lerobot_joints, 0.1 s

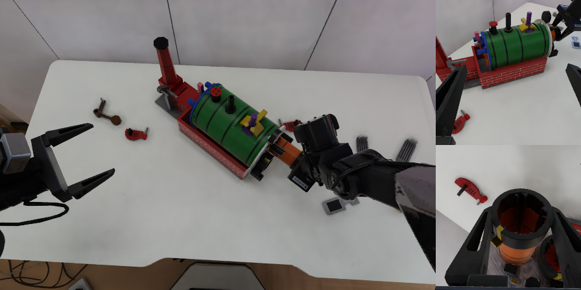R joints 25 122 -62 8 -8 149, 377 -182 88, 40 3 -92, -75 58 -31, 54. L joints 10 96 -23 -56 -65 15, 320 230 276, 55 -82 -14, -83 -56 -1, 97. Camera 146 11 729, 39 1 -92, 4 -100 0
{"right_j1.pos": 24.6, "right_j2.pos": 122.1, "right_j3.pos": -62.4, "right_j4.pos": 8.2, "right_j5.pos": -7.6, "right_j6.pos": 148.7, "right_grip.pos": 55, "left_j1.pos": 9.6, "left_j2.pos": 96.1, "left_j3.pos": -23.1, "left_j4.pos": -55.6, "left_j5.pos": -64.5, "left_j6.pos": 15.3, "left_grip.pos": 99}

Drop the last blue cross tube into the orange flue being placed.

{"right_j1.pos": 25.2, "right_j2.pos": 123.1, "right_j3.pos": -64.5, "right_j4.pos": 9.6, "right_j5.pos": -7.9, "right_j6.pos": 149.0, "right_grip.pos": 13, "left_j1.pos": 9.6, "left_j2.pos": 96.1, "left_j3.pos": -23.1, "left_j4.pos": -55.6, "left_j5.pos": -64.5, "left_j6.pos": 15.3, "left_grip.pos": 100}
